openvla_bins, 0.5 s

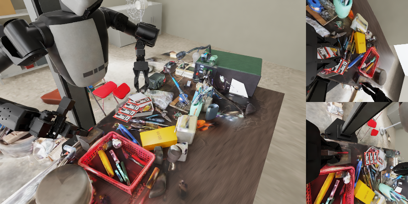R -332 153 877, 32 27 91, 86 32 -40, 8. L -63 -63 990, 3 100 3, -100 3 -6, 28. Camera 733, 1 -79 -61

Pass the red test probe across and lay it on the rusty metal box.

128 128 128 128 128 128 64 128 128 128 128 128 128 76
